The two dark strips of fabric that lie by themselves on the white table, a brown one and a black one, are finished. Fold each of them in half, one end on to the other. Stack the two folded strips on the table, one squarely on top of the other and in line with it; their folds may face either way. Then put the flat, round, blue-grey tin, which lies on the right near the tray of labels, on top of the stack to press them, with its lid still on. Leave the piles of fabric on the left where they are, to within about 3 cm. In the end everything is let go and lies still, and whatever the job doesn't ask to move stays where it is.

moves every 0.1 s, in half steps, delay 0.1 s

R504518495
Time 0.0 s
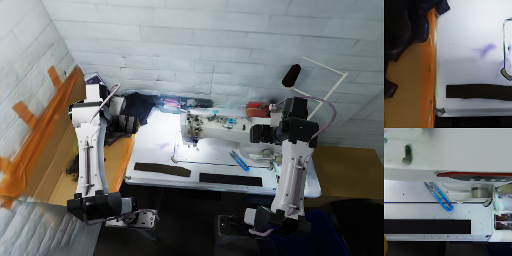C556 R576661352503588547600499495094 L436663362505589545600499492094

R508534488497500501500
R518564475497500501486
R522582466500500500486
R523602458497498501481
R522612455496496500487
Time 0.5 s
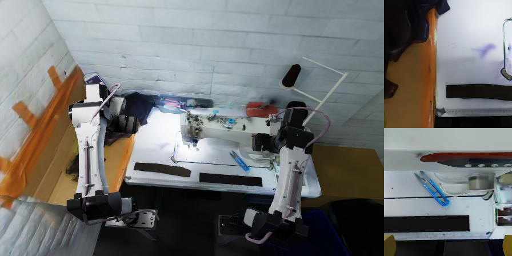C556 R580678347504590542600500491074 L436663362505589545600499492094

R524620456495494502482
R525620454495492502488
R524620456497492503483
R523620458497492501488
R522614462497492501484
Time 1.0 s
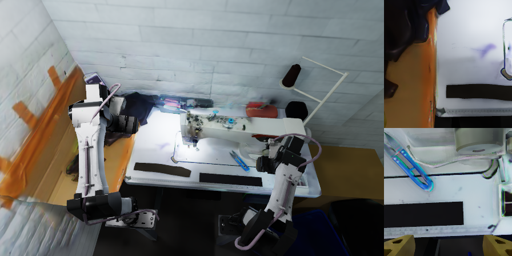C556 R588707337503593536599501490045 L436663362505589545600499492094

R519606463497492501489
R514580473497490501490
R508562482497490503495
R503532493501492503500
R498512499504494502500
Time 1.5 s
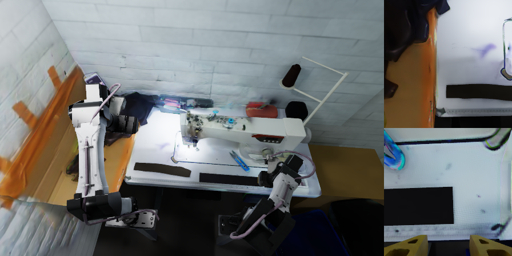C556 R591724330502595532600501492030 L436663362505589545600499492094

R498498504504496500500
R499496506
R499496506
R499496506
R498496504
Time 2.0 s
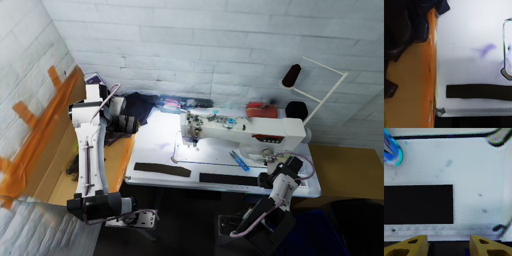C556 R591725330502594533600501493030 L436663362505589545600499492094

R498496504
hold
hold
hold
hold
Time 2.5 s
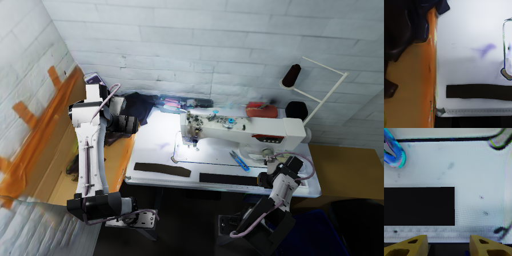C556 R591724331501594534600501493030 L436663362505589545600499492094

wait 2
R503522508
R503542517
R497562516
R492570514492500507500
R489560506492502507500
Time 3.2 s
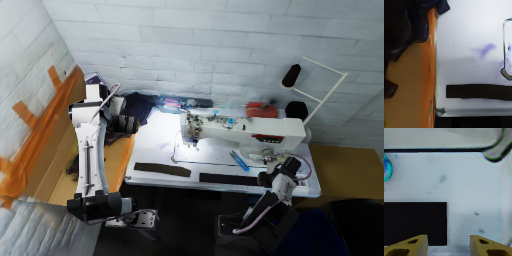C556 R593731335503593537600499494030 L436663362505589545600499492094

R489550500493502506500
R491532496494504504500
R492518494494504504500
R494510495494504504500
R495510496495502502500
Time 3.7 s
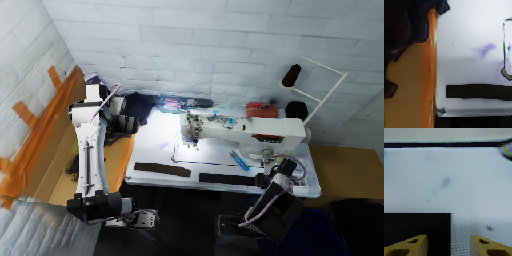C556 R592737335502593536600500494030 L436663362505589545600499492094

R495510496
R495510496495502502500
R497508497
R499504497
hold
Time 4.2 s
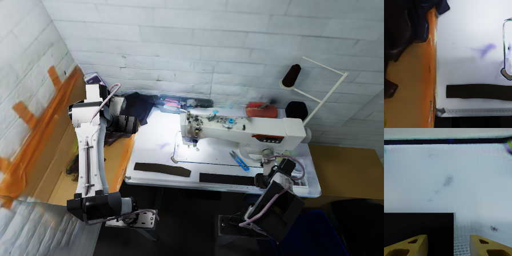C556 R591737335501594535600501494030 L436663362505589545600499492094

hold
R500500500500500500470
R500500500500500500470
R498500499500500500491
R500500500500500500492
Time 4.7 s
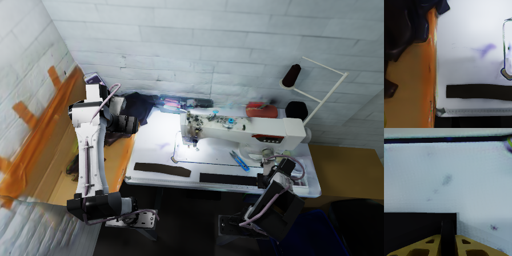C556 R591738335502594534600501493008 L436663362505589545600499492094

R500500500500500500492
R500500500500500500492
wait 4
R488482501501500498492
R478464501500500496492
R460422506501500487492
R452386513505504478492
R448356527511506472492
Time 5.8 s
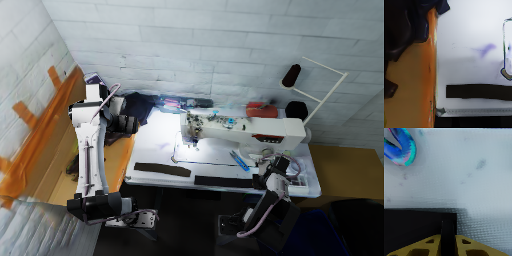C556 R581731331501596528600499499008 L436663362505589545600499492094

R449342534514512469492
R442344531513516471492
R437348528515520472492
R423374529517524472492
R410400529519526473492
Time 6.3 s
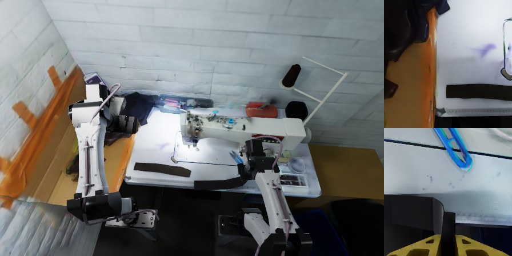C556 R562704334515595528598482508008 L436663362505589545600499492094

R393450528519528473492
R380482531521528472492
R383520530522528466492
R387546532524526461492
R401572530525522454492
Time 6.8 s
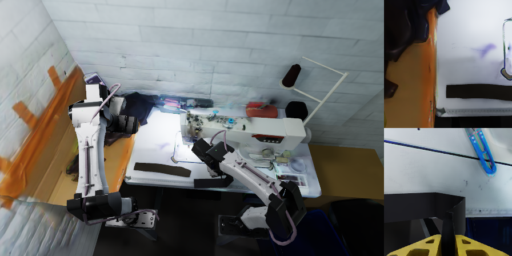C556 R536708336540588526590457507008 L436663362505589545600499492094

R410588529524518452492
R421588530524512456492
R422588531523508460492
R439562527521506472492
R448546527519504482492
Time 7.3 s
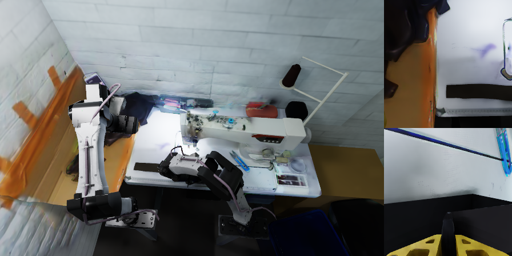C556 R521729337568568526570429503008 L436663362505589545600499492094

R468514523517502492492
R477498522513500499492
R485490518511500500492
R488490517510498502492
R488492517508498501492
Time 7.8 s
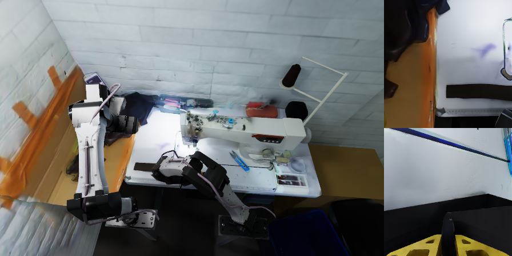C556 R518733338573563528566425498008 L436663362505589545600499492094

R489492515506498501492
R490494513506498501492
R497496507
hold
hold
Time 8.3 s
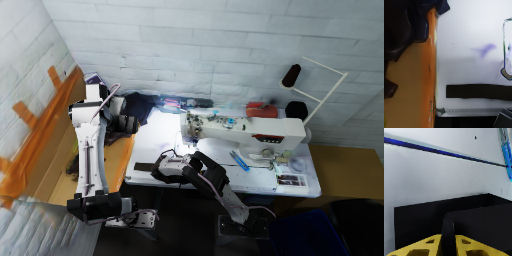C556 R516732340572562531566425496008 L436663362505589545600499492094

hold
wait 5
R487500501
R473500501
R462502501
R459504499
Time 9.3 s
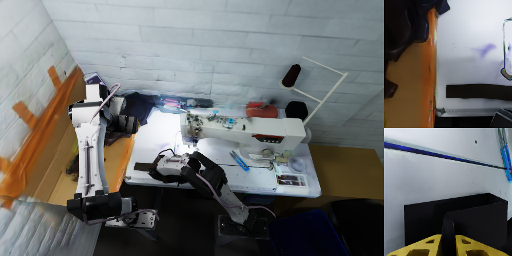C556 R513732341573561532565424496008 L436663362505589545600499492094

R473504497
R486506496
R498504495
R500504496
R501504494
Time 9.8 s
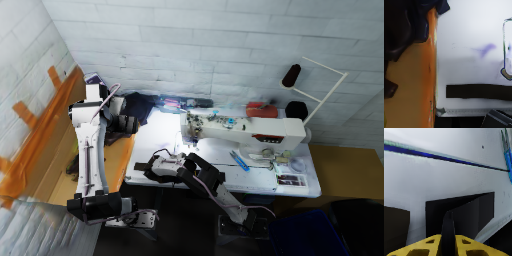C556 R510732341572561532566425496008 L436663362505589545600499492094

R501504494
R500504496
R502502496
hold
hold
hold
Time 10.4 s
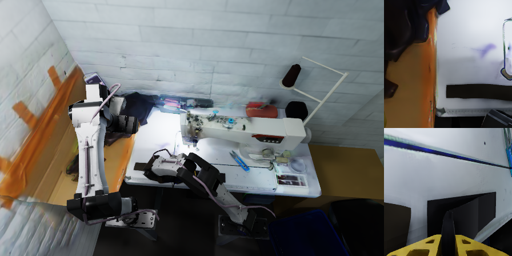C556 R510732341572562531566425496008 L436663362505589545600499492094

hold
R513500501
R526500501
R537500501
R542490499
R530482507
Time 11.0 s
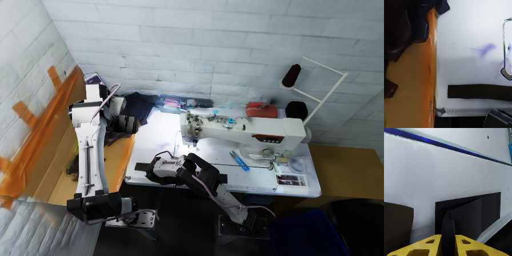C556 R512735339573561530565424496008 L436663362505589545600499492094

R517478510
R511480509
R509482509
R509482509
R509482509
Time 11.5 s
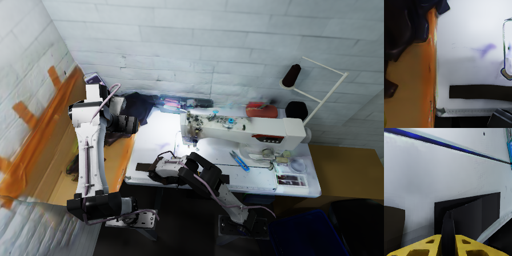C556 R514734339573561530565424496008 L436663362505589545600499492094

R507486508
R506492507
R503498503
hold
hold
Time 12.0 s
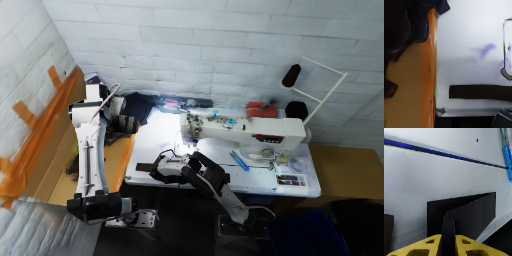C556 R515732341572562531566425496008 L436663362505589545600499492094

hold
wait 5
R500500500500500500514
R500498500499500502509
R492482503501500503506
R484464506502500505500
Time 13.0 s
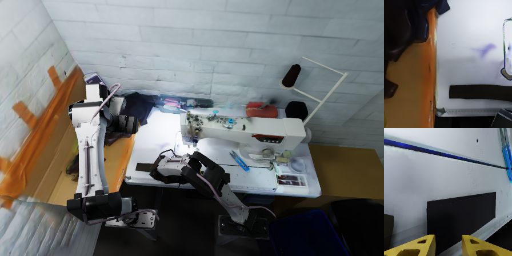C556 R515732341572562531566425496018 L436663362505589545600499492094

R494448504505498518500
R498438505509496533500
R537436497511494544511 L513512495498500499494
R573446489508492545511 L527524488499500497494
R616468487505492537517 L555552476496500494485
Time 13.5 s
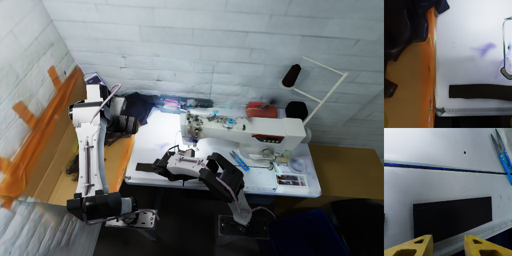C556 R520720341554574540583445491028 L438665361506590543600498490089

R639488488502490529512 L574564463497498492488
R653504486499488522517 L589578453496496489480
R655510487497486516511 L594584453496492489485
R649510486497482516516 L596590453494490489478
R644512486495476515512 L593592454492486488485
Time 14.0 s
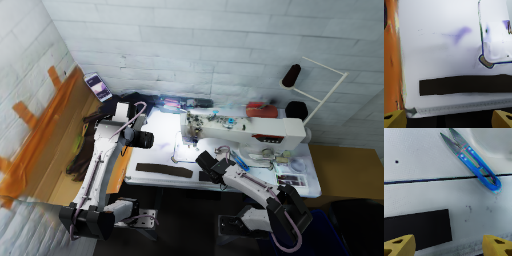C556 R553717341535580548593471480056 L458682353514591540598493483055

R638516486494470517517 L592594456491486487483
R628520488494462519512 L591592458492484488490
R615524493494454524516 L592592461492484488492
R602522502500448529511 L592592461492484488500
R595522519506446531516 L591596464490486489495
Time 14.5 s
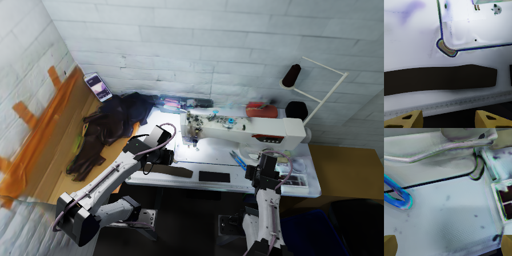C556 R589718336530582549594483470080 L479700345521591537597485481037

R598506540515446531511 L591602464489486491500
R614482567524454520505 L587598467488488492500
R628476576526462510500 L583594467490488493500
R629482578522470505500 L560574474491488496500
R630490576517476501500 L540558481493490497500
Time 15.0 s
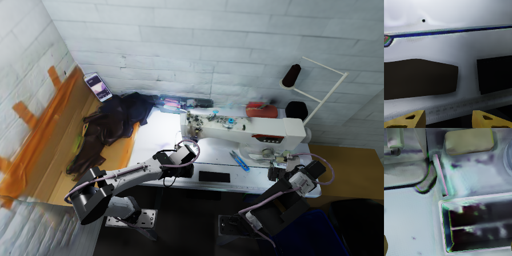C556 R615723339508586551599500484093 L501720339528591532596477482034

R604492567515482500500 L515532491496490498500
R577494553513486501500 L502518495497492501500
R540494538512488503500 L496508498499494502500
R518496528509490504500 L496506498
R504496521508492506500 L496506498
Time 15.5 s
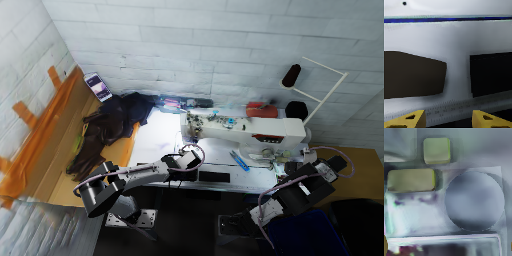C556 R633723347506583555600499490093 L505724337528591531596476485033

R503498519508494506500 L496506498
R503498519508494506500 L496506498
R503498519506494505500 L496506498
R502498514506496505500 L498504499
R502498510
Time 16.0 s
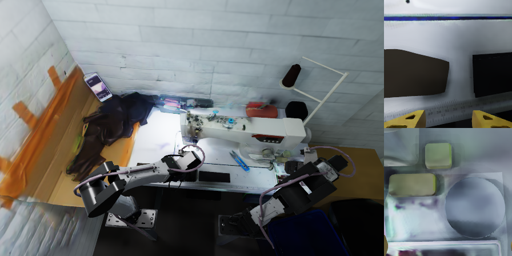C556 R633723349504582557600501492093 L504725337527591531596476486033

R499498506
hold
hold
hold
hold
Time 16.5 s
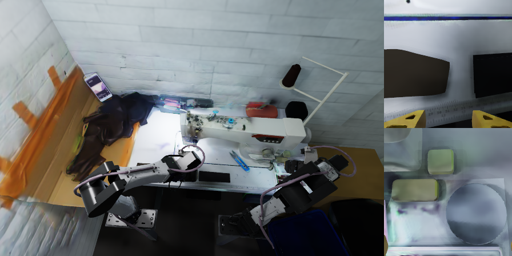C556 R633722350502581558600502493093 L504725337527591531596476487033

L504508506501500507495
L506518511502500514495
L513528524505500528495
L522526539508500535500
L526520540511500529500
L518516537512500523500
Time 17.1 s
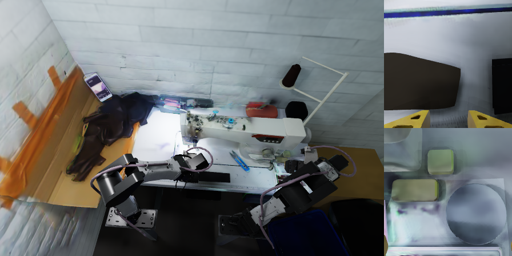C556 R633722350502581558600502493093 L505733339510595530599494486027

L513512525509500513500
L511512520508500506500
L509502513506500501500
L510494511
L507494508
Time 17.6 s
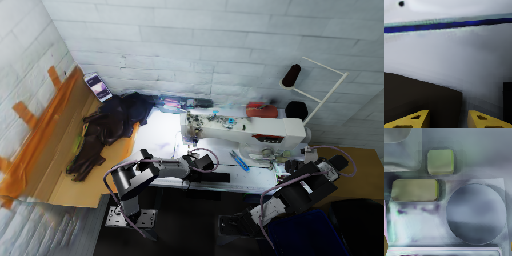C556 R633722350502581558600502493093 L506738342502594533599503486027

L507494508
L507494508
L507494508
L508494506
L508494506
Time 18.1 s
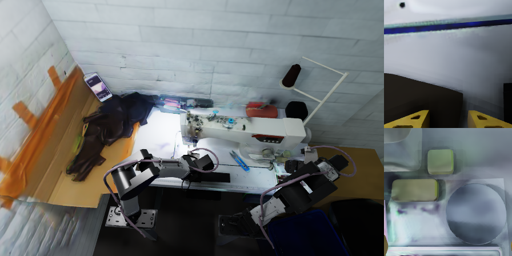C556 R633722350503581558600502493093 L506738342502594534599503486027

L506494505
L505494504
L503496503
hold
hold
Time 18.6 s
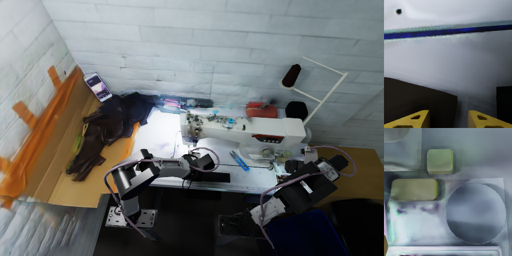C556 R633722350503581558600502493093 L507737342503594534599502486027

hold
hold
L500500500500500500473
L500500500500500500473
L500500500500500500492
L500500500500500500492
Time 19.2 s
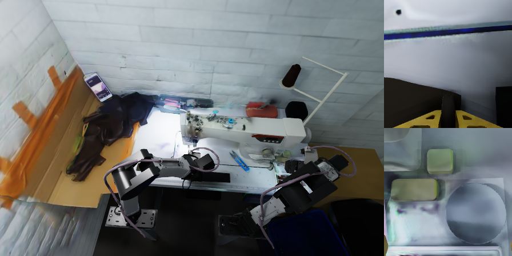C556 R633722350503581558600502493093 L507737343503594534599502486008

L500500500500500500492
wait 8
L500480500
L503460499499500497492
L507416499500500491492
L513376501502500481492
L524344500502498466492
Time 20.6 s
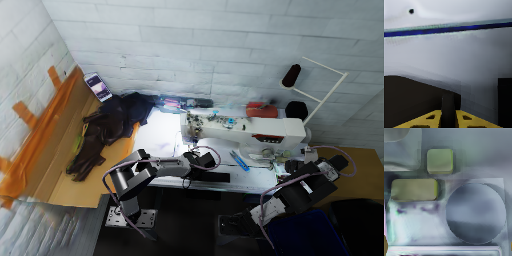C556 R633722350503581558600502493093 L506728342501594533599504486008

L528334495501496459492
L526338492496492456492
L524340491493490453492
L534344487492490450492
L545346483492490450492
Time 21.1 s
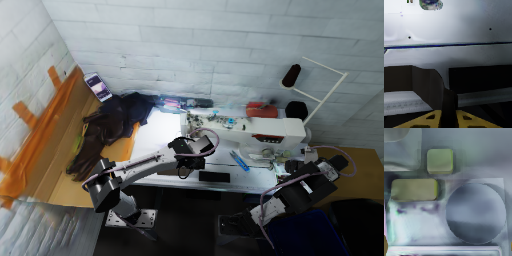C556 R633722350503581558600502493093 L511695342523591535597479489008

L574366483492492455492
L595386479490494458492
L610440480490496469492
L614492477488498479492
L612548480488498488492
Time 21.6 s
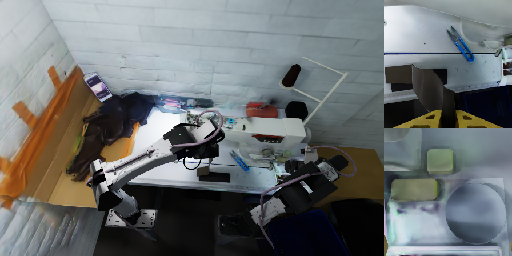C556 R633722350503581558600502493093 L530674341544582535589456491008

L609578481490498493492
L582598484490496498492
L554608487493496501492
L497612492494494504492
L459616493493496506492
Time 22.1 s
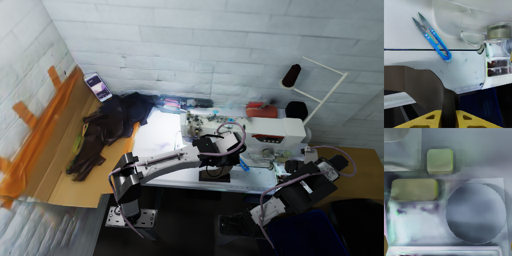C556 R633722350503581558600502493093 L548691340550580534586450492008

L413614494493496506492
L388592495496498498492
L385584501496500480492
L395598499494504469492
L405614486492506465492
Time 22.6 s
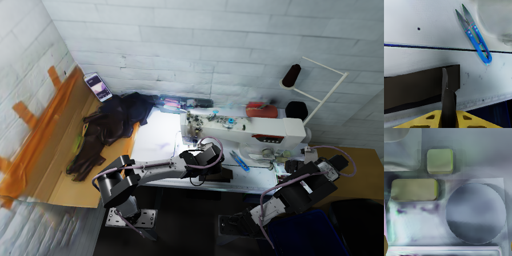C556 R633722350503581558600502493093 L531713342555575537582442495008

L411620477488510468492
L434592472487512475492
L451570471487512481492
L473548468486512492492
L481536469487510499492
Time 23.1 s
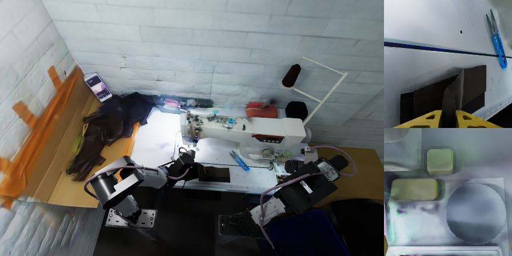C556 R633722350503581558600502493093 L519729342569563536569428496008

L491518476491508500492
L490514482494506499492
L490514484495506502492
L490516484495506502492
L491512487495504502492
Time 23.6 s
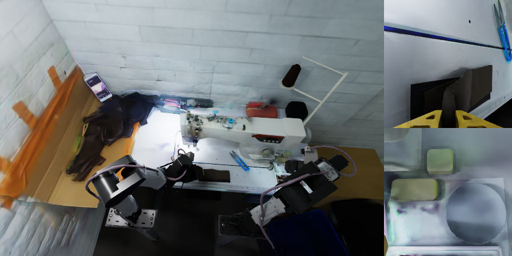C556 R633722350503581558600502493093 L518730341570564533568427496008

L493508490
L497504497
hold
hold
hold
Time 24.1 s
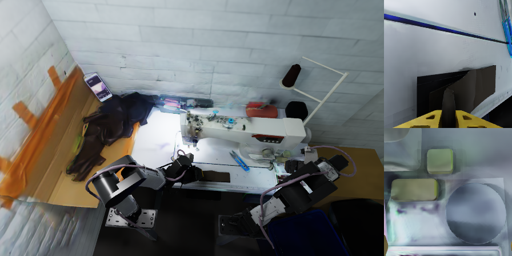C556 R633722350503581558600502493093 L518731340570564531569427496008

L498500499500500500514
L498500499500500500509
L489480506503500499508
L480460511503500497500
R515516511 L453424516507500499510
R528532521 L432400515510502502510
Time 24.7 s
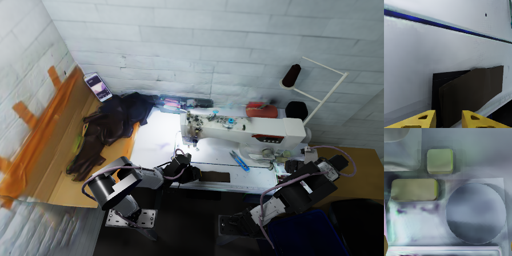C556 R634723350502581558600502493093 L511730340566569529572431500023

R537548525 L409386516513504510519
R537552525 L401378519518508515515
R528548521 L402376522521512516519
R520544518 L407380521523516517513
R510526511 L432402520523516513512
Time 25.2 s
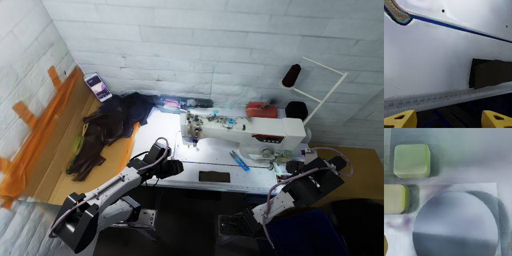C556 R640733353502582558600502493093 L487716339552581527583444507050

R505510509 L453420521525516509506
R503498508 L480444515521514503500
R505496509 L498458514518512499500
R502498505 L506466511512508497500
L506470511511506496500
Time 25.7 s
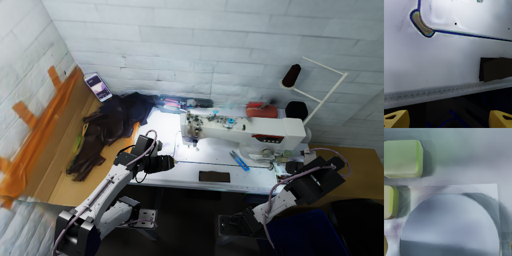C556 R641735354503581558600502493093 L478707340549583528586450498059

L506470511511504496500
L508472512509502495500
L507478510508500497500
L505486504
L504492502
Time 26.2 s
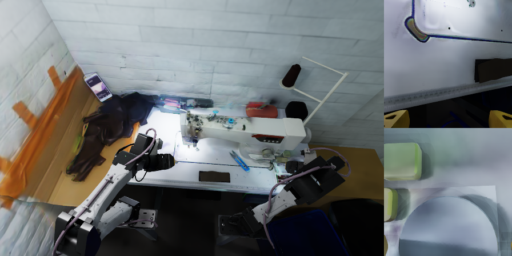C556 R641735355503581558600502492093 L479705341550581531586449495059

L501494503
hold
hold
hold
hold
R500502500500500500466
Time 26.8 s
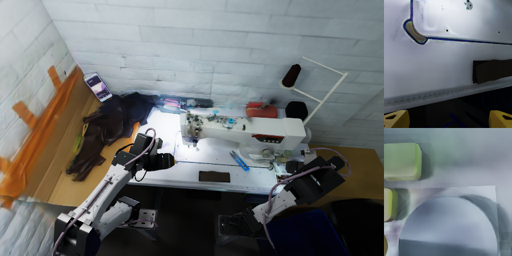C556 R641735355503581558600502492093 L479704341550580531585448495059

R500500500500500500466
R498500499500500500484
R498500499499500502493
R498500499499500502493
R498500499500500500493
R504482502
R509464504501500498490
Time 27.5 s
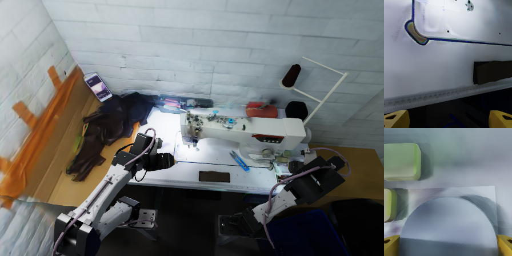C556 R641735355503581558600502492066 L478704342550581532586449495059

R505448502502500495490
R499438497504500491490
R463438475503500493490
R435442455505500494504
R395458431501498498500
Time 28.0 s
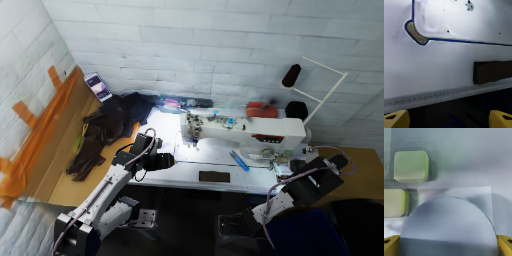C556 R639729353504582558600501492066 L478704342550581532586449495059

R374474419499496502490
R360480430500490500490
R354484445503484499490
R347492466503474499490
R339498482503466499490
